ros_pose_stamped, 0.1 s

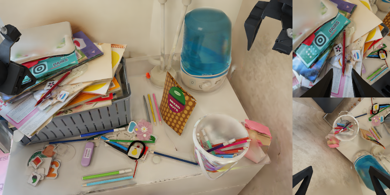R 427 -228 448, 0 0 -100, 69 73 0, 99. L 579 301 319, 52 -34 -78, -58 -81 -3, 33. Camera 114 82 765, 62 -11 -78, -17 -98 0
right_pose: {position: {x: 0.4271, y: -0.2282, z: 0.4484}, orientation: {x: -0.369, y: -0.930, z: -0.001, w: 0.001}}
right_gripper: {position: 0.0991}
left_pose: {position: {x: 0.5786, y: 0.3009, z: 0.3185}, orientation: {x: 0.898, y: -0.293, z: 0.318, w: 0.085}}
left_gripper: {position: 0.0327}

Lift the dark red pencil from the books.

left_pose: {position: {x: 0.5847, y: 0.2978, z: 0.3034}, orientation: {x: 0.901, y: -0.295, z: 0.306, w: 0.090}}
left_gripper: {position: 0.0321}
